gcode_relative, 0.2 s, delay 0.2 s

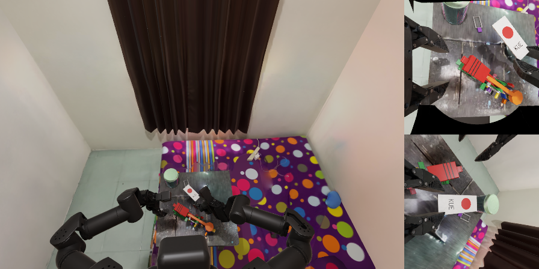R 451 -50 174, 52 50 -69, 69 -72 1, 43. L 409 139 150, 13 -36 -92, -99 -9 -10, 65. Camera -40 -46 1335, 65 -2 -76, 0 -100 2

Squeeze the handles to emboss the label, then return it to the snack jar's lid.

T1 G91 G1 X-37.3 Y-39.2 Z-3.7 A0.2 B-0.4 C3.4 S0.0
T2 G91 G1 X5.8 Y-22.2 Z-1.3 A3.8 B1.4 C-9.9 S65.6
